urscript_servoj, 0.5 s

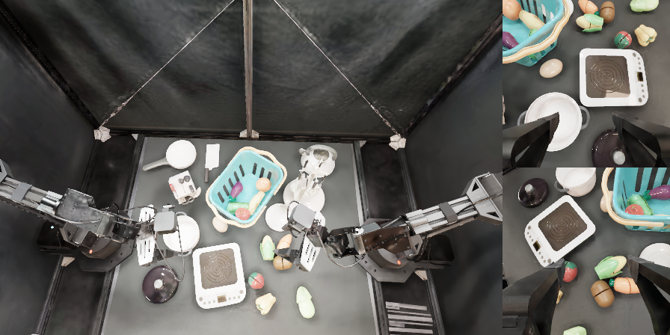R joints 18 -26 39 -36 38 65, -30 -104 225, 14 73 -67, 92 -35 -19, 71. L joints -16 -34 46 14 51 -33, -35 191 182, 2 -52 -85, -98 -18 8, 71. Camera -209 -29 1013, 44 1 -90, 3 -100 0
servoj([0.3104, -0.4456, 0.6802, -0.6357, 0.6652, 1.1280]) # right
rq_move(0) # right
servoj([-0.2733, -0.6006, 0.8040, 0.2497, 0.8825, -0.5766]) # left
rq_move(1) # left

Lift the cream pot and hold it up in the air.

servoj([0.4915, -0.1352, 0.4482, -0.9149, 1.0569, 1.5855]) # right
servoj([-0.4150, -0.2853, 0.5795, 0.3220, 1.2365, -0.7301]) # left
